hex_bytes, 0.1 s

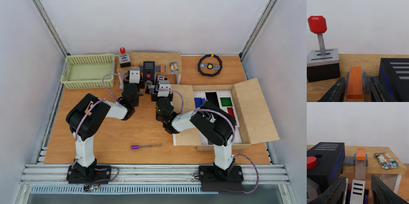R 39 773 561, 2 -4 100, 100 0 -2, 30. L -94 769 633, 2 -3 100, 100 0 -2, 29. Camera 961, 0 86 50, 100 0 0

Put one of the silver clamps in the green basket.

8007FF80E800800800AD8800800800800800800ACD
